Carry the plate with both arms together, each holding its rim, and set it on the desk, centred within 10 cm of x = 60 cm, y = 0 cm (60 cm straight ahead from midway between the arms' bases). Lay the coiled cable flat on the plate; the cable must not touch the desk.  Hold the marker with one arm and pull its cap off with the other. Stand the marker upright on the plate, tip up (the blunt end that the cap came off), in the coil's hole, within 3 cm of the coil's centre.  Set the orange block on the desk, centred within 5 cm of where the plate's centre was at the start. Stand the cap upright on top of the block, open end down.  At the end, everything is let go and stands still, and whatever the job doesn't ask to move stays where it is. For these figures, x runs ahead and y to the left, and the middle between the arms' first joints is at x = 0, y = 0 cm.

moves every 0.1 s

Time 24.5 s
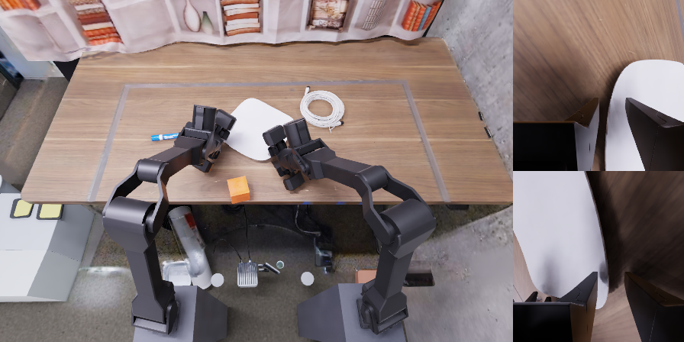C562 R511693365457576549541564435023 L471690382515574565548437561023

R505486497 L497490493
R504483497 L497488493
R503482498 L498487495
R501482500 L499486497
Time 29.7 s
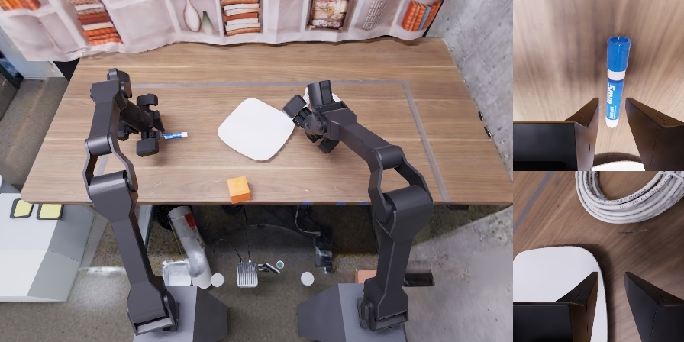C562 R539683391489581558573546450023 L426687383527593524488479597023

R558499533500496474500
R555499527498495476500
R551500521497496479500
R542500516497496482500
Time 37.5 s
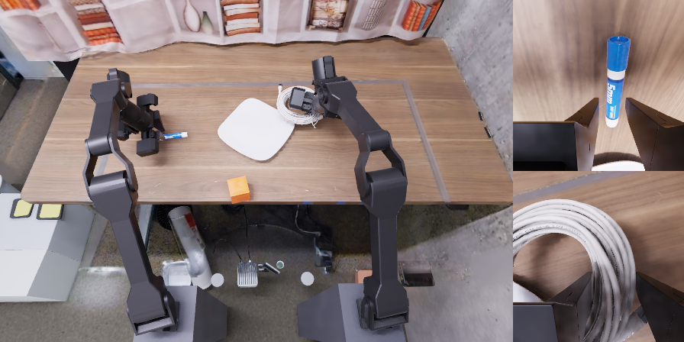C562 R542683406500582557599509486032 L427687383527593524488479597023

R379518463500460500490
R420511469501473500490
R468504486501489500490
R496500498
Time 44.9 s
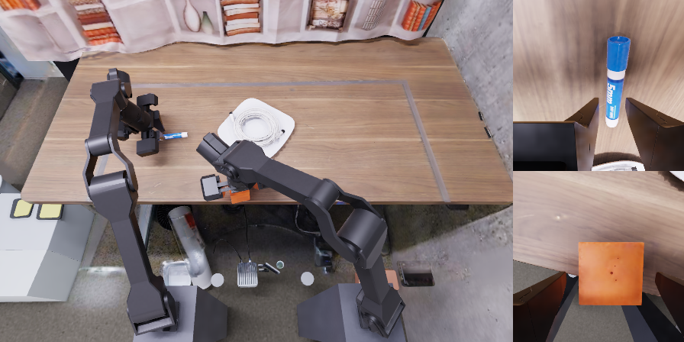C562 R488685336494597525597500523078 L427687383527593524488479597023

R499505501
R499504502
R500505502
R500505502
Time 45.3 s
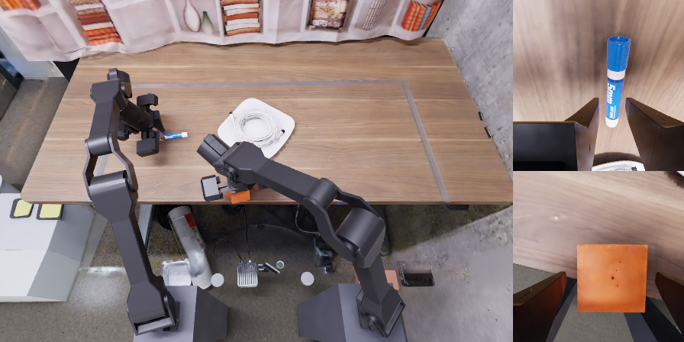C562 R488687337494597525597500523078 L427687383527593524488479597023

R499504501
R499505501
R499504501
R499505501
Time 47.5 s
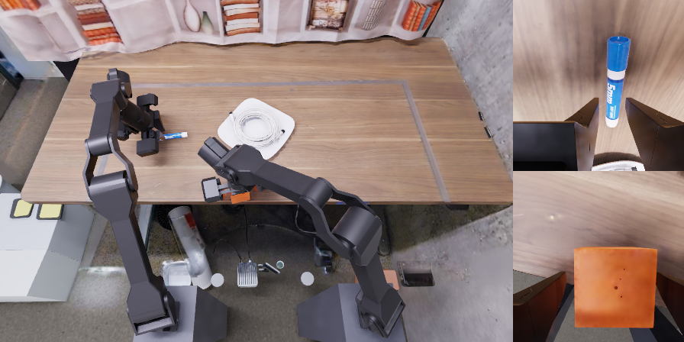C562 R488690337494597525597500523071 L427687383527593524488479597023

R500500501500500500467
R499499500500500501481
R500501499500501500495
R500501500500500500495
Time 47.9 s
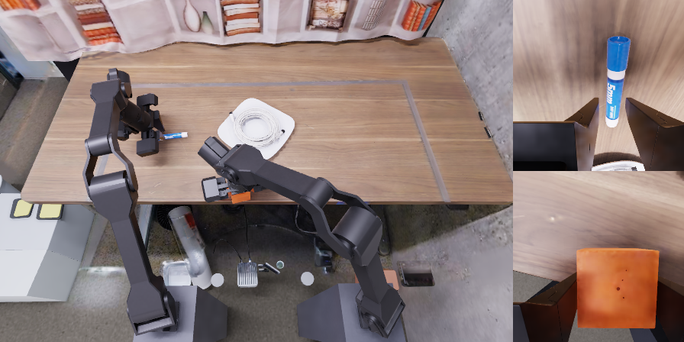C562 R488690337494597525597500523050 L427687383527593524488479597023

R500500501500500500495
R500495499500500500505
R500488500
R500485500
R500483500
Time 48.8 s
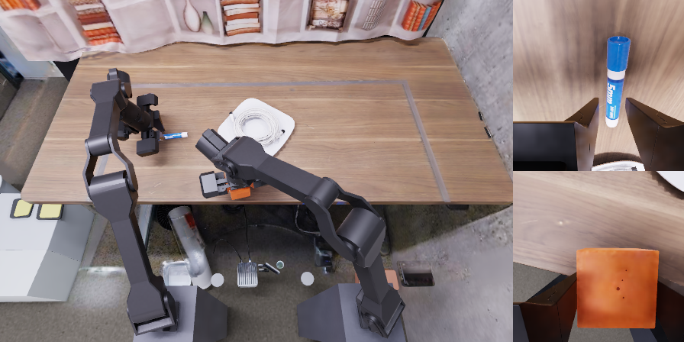C562 R488683337494597525597500523051 L427687383527593524488479597023

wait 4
R504500503
R516500512500503500500
R533500523500506500500
R549500531500507499500
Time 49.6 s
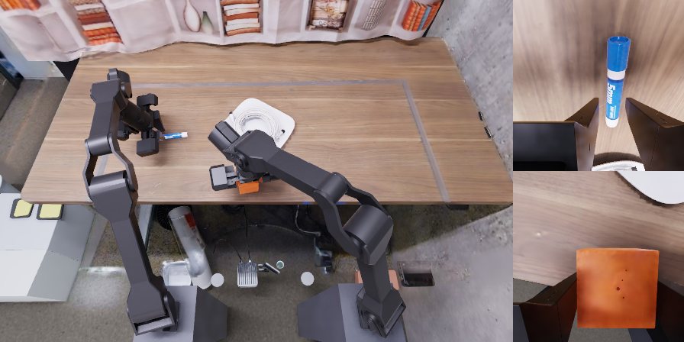C562 R496683343495597525598500518051 L427687383527593524488479597023

R565501536500509499500
R577501535500511500500
R587502531500512500500
R593503524500512500500
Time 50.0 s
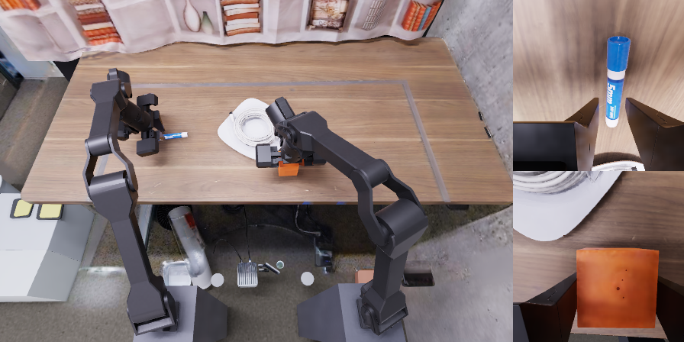C562 R528683356500597525600500503051 L427687383527593524488479597023

R596503515500512499500
R595503505500513499500
R589503497500512500500
R580504490500511500500
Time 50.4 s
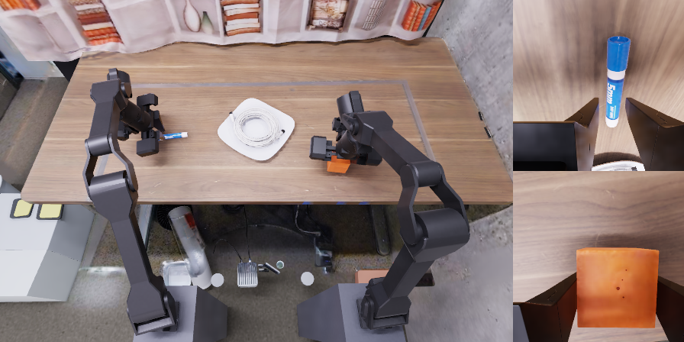C562 R564684358504597525599500485051 L427687383527593524488479597023

R569503487501510500500
R556503484500508499500
R541503487500506499500
R523502491500503500500
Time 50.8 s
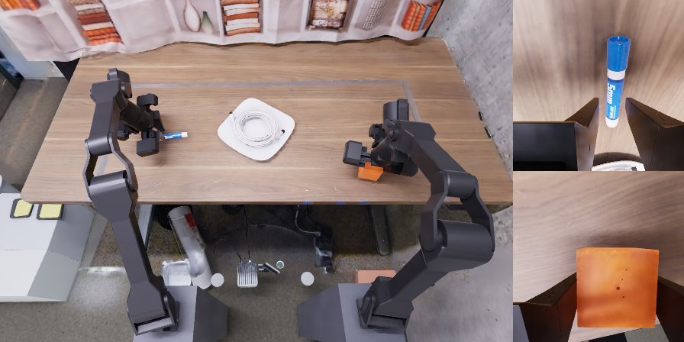C562 R585685353507597525597499475051 L427687383527593524488479597023

R509501496
R501501499
hold
hold
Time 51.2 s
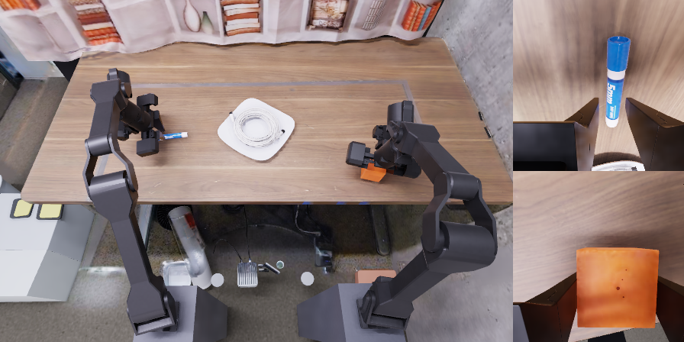C562 R586685353507597525597500475051 L427687383527593524488479597023

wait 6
R501502500
R500504500
R500505499
R500505499
R501505500
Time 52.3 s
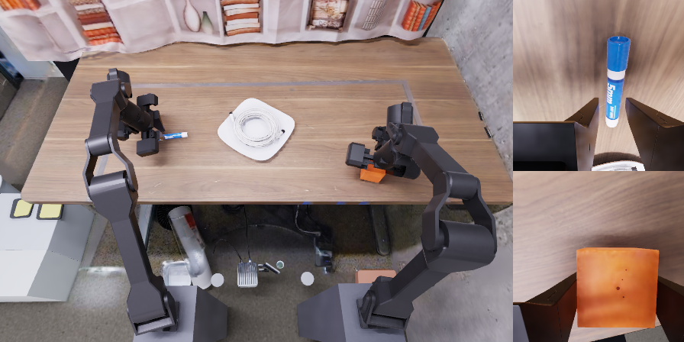C562 R586687353507597525597500475051 L427687383527593524488479597023

R500505500
R500505499
R500506499
R500505499
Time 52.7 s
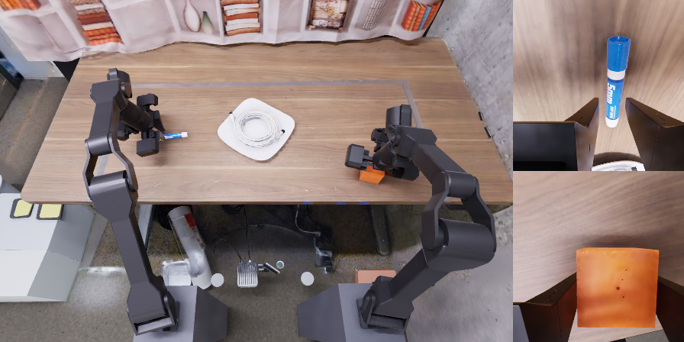C562 R586688353507597525597500475051 L427687383527593524488479597023

R499505500
R500505500
R499505500
R500502500
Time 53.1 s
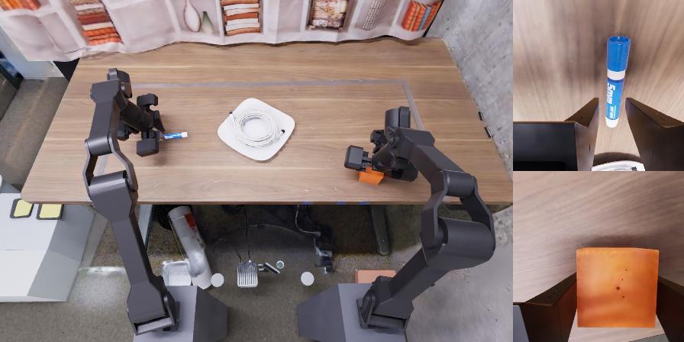C562 R586690353507597525597500475051 L427687383527593524488479597023

hold
hold
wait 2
R500501499500500500522
R500500499500500500522
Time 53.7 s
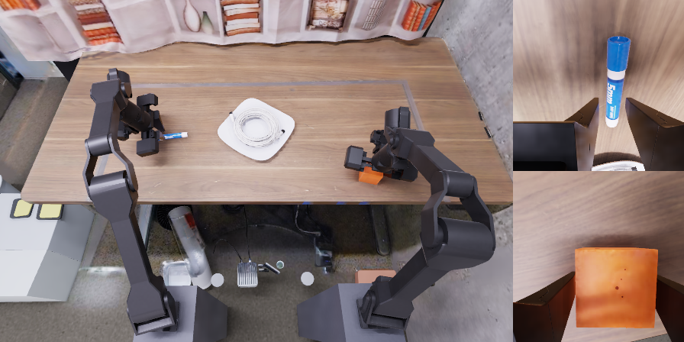C562 R586690353507597525597500475067 L427687383527593524488479597023

R500500500500500500513
hold
hold
hold
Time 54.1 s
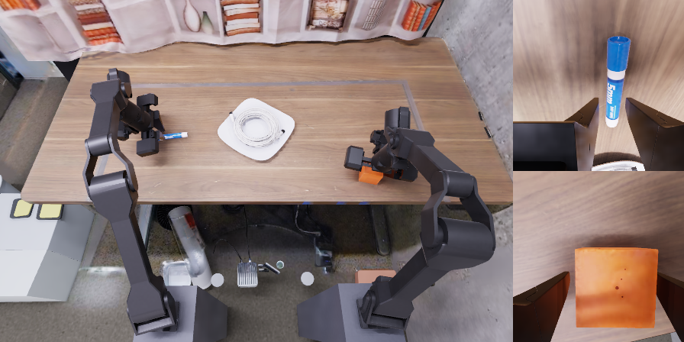C562 R586690353507597525597500475072 L427687383527593524488479597023

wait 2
R500494498
R499488498
R499485496
R499486497
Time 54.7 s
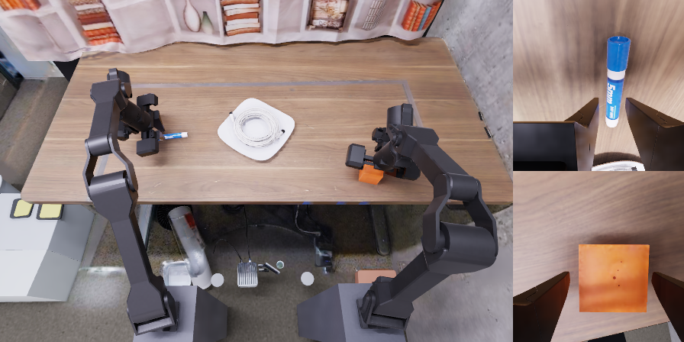C562 R586686352507597525597500475072 L427687383527593524488479597023

R499486496
R500485496
R499485496
R499487497
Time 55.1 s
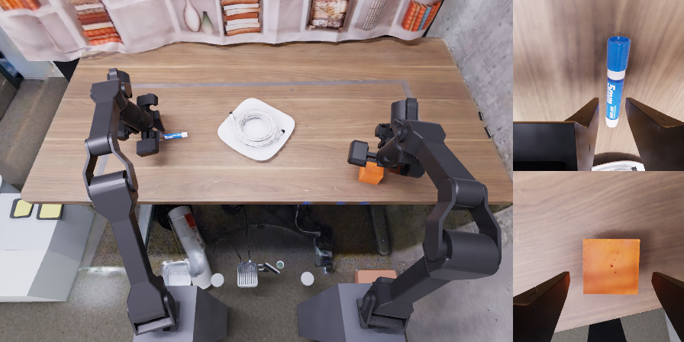C562 R586680351507596525597500475072 L427687383527593524488479597023

R500494499
hold
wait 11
L500503501
L501506503
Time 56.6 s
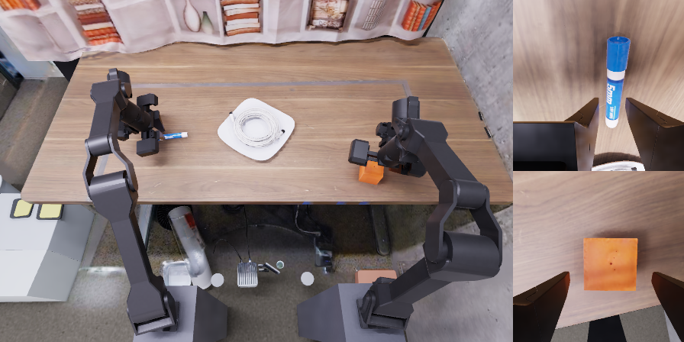C562 R586679350507596525597500475072 L426688383527593524488479597023

L502507504
L503507503
L502505503
L501506502
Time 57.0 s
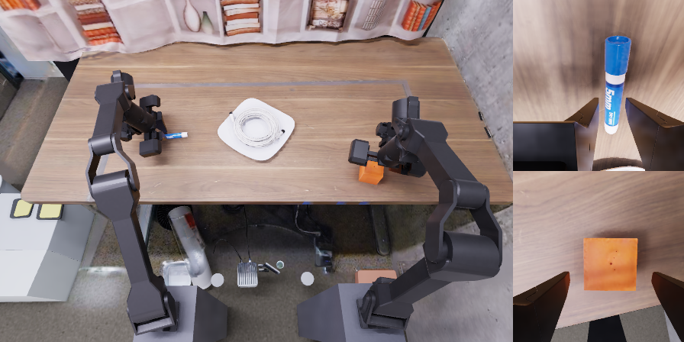C562 R586679350507596525597500475072 L427690384527593524488479597023

L500506502
L501504503
L501504502
L502504502
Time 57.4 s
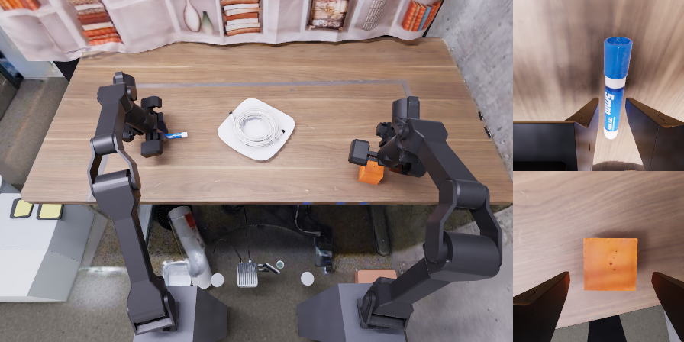C562 R586679350507596525597500475072 L428692385527593524488479597023

L501505502
L500505502
L501504502
L501505502
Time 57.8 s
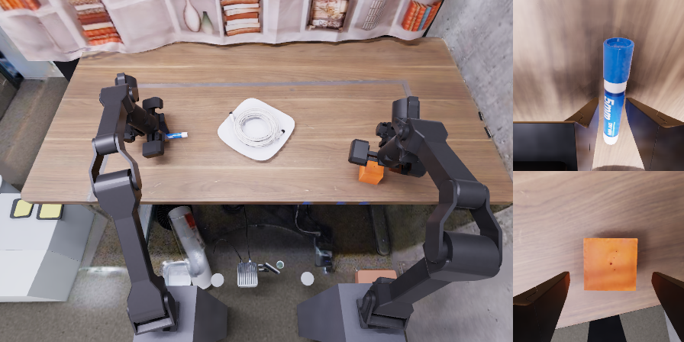C562 R586679350507596525597500475072 L428694386527593524488479597023

L501504502
L500505502
L500504502
L500502501
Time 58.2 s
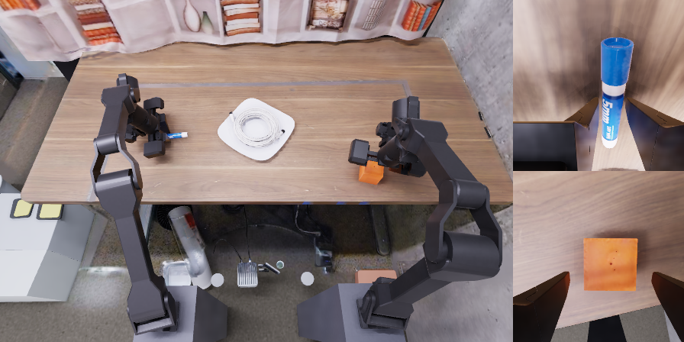C562 R586679350507596525597500475072 L428695386527593524488479597023

L501502500
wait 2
L501501500501500499484
L500501500500500499484
L500502500500499500493
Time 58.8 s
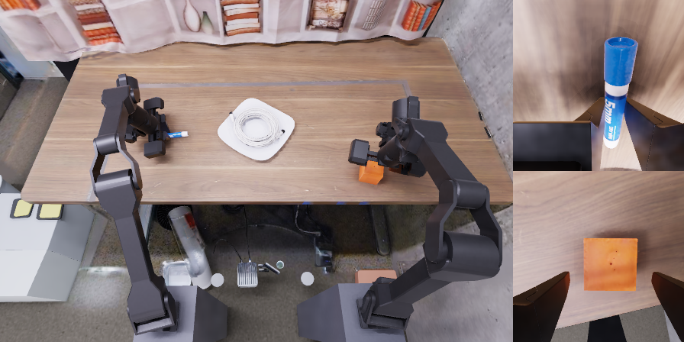C562 R586679350507596525597500475072 L428695387528593524488478597014

L500501500500500500495
L500501499500500500495
L500501500500500500495
L500496497
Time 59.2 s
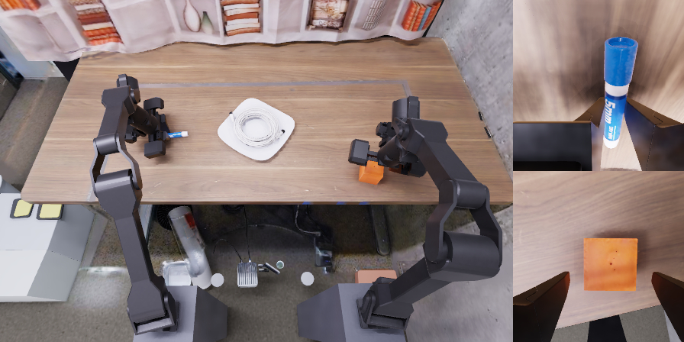C562 R586679350507596525597500475072 L428695387527593525487478597013

L501489496
L501486495
L499483496
L499483496
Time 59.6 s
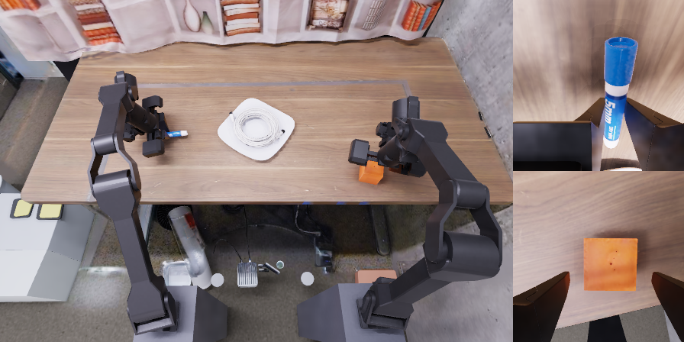C562 R586679350507596525597500475072 L429691385528593524487479597013

L500487498
L500488497
L499486496
L500484496
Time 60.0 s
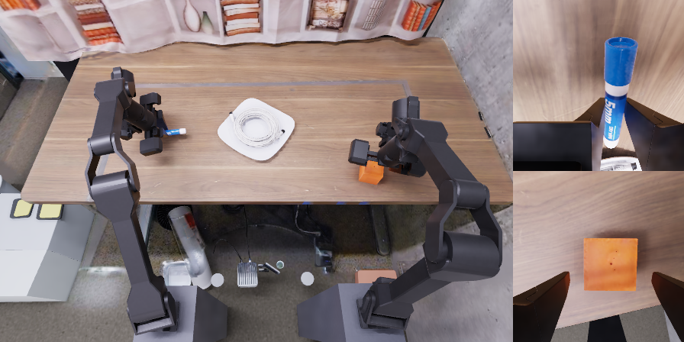C562 R585679350507596525597500475072 L429686383528593524488479597013

L500483496
L499483496
L500487498
L500493499
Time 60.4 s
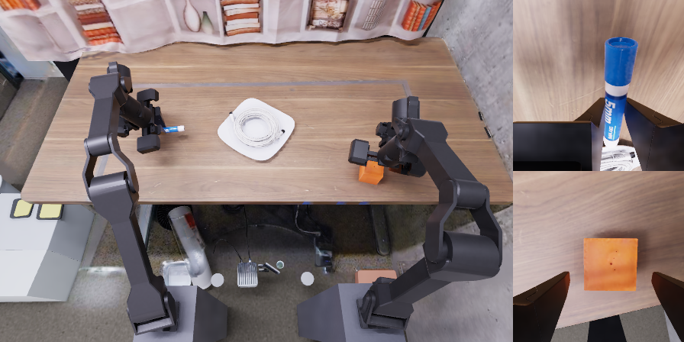C562 R585679350507596525597500475072 L429681382528593524488479597013

L499496501
hold
L499497501
hold
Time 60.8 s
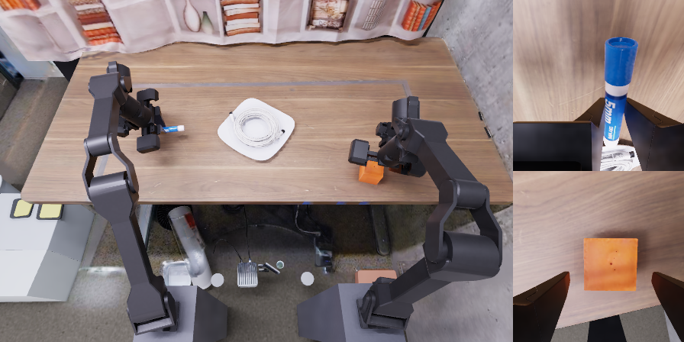C562 R585679350507596525597500475072 L429681382528593524488479597013

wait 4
L501499501
L504500502502502501490
L508499506505505502490
L513501509506509503490
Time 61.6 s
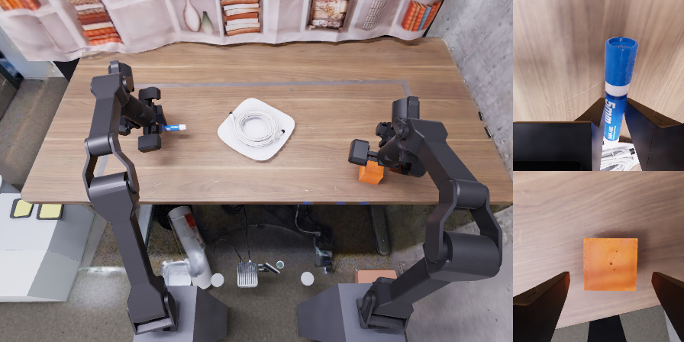C562 R585679350507596525597500475072 L431680384527592527492474596013

L518500512509512504490
L521500513511514504490
L525500514513515505490
L529498515515517506490
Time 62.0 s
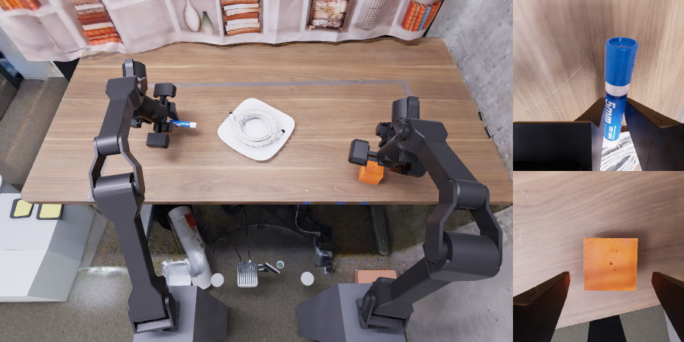C562 R585679350507597525597500475072 L440680389528589536513459590013

L534498515516519507490
L537497514518521508490
L540495512519522508490
L544493510521522508490
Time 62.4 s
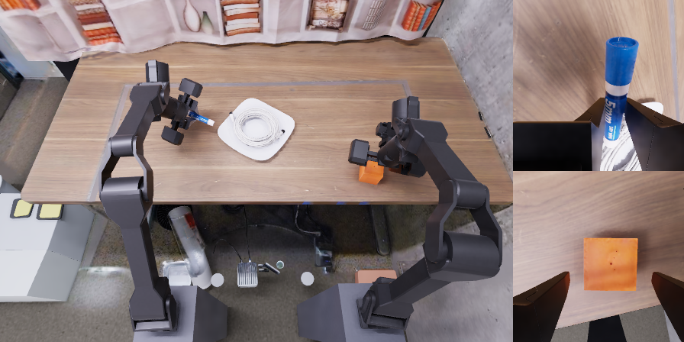C562 R585679350507597525597500475072 L455679395531581549543442569013

L547492506521523509490
L548489504523523509490
L549487500524523510490
L551486495525523510490
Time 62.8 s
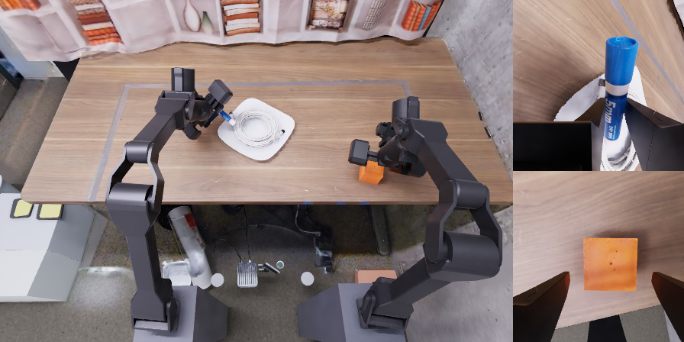C562 R585679350507597525597500475072 L474674397540568562568433530013

L551485491526522510490
L550484486526521509490
L548482482527520509490
L547482478527519509490
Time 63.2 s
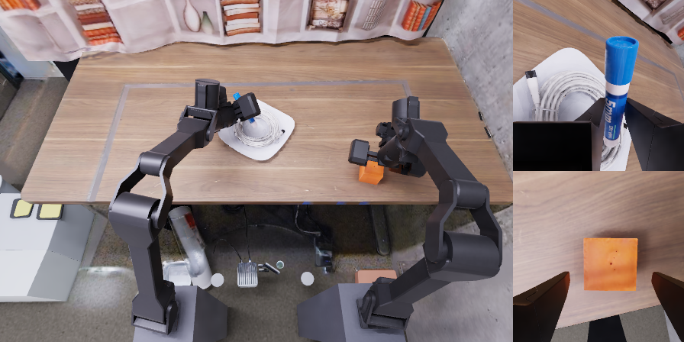C562 R585679350507597525597500475072 L494667392552550569579441484013

L544482475526518508490
L541481471526516507490
L537481469526515506490
L533482467525514506490
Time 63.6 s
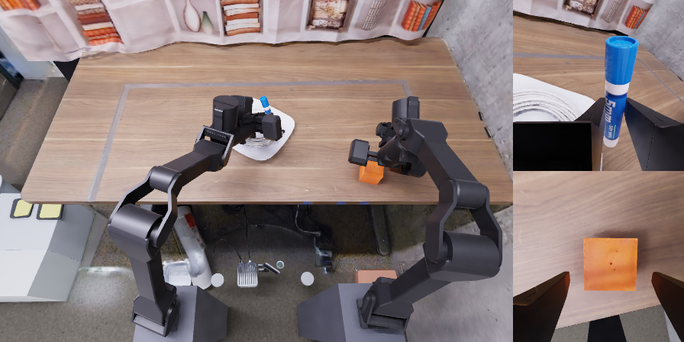C562 R585679350507597525597500475072 L511659382565530570575462447013

L529481467523512505490
L525484467521510504490
L521484468520509503490
L518486470519508503490
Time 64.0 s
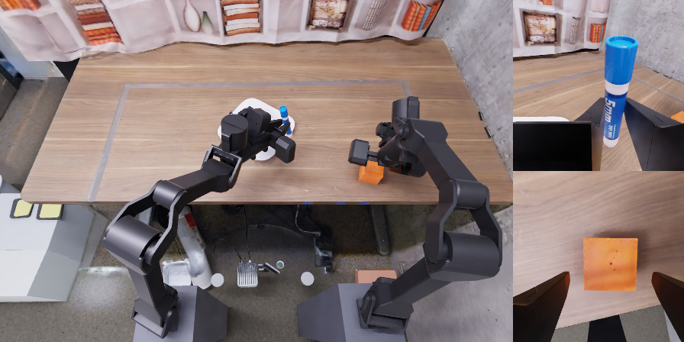C562 R585679350507597525597500475072 L521652369574514566568485428013

L514488473516506502490
L510490477513505501490
L508493481511504501490
L506495486508503501490
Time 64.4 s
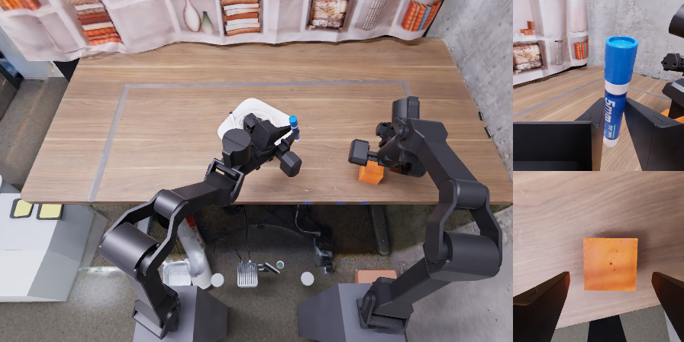C562 R585679350507597525597500475072 L526647361578504562562500422013

L503498491504501501490
L501499497
hold
hold
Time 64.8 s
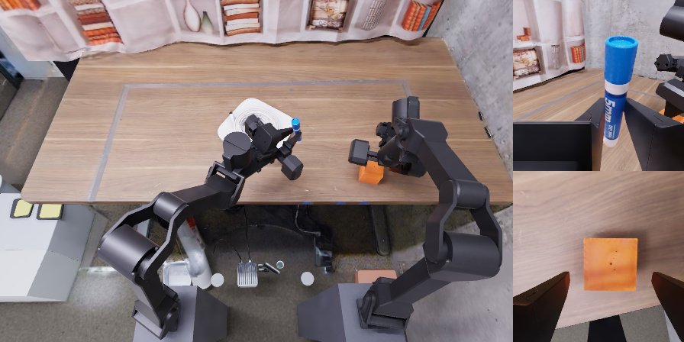C562 R585679350507596525597500475072 L526646359579503562562502421013

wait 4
R498498501500498500500
R492493504500493500500
R485487508501487500500
R476481512502480500500
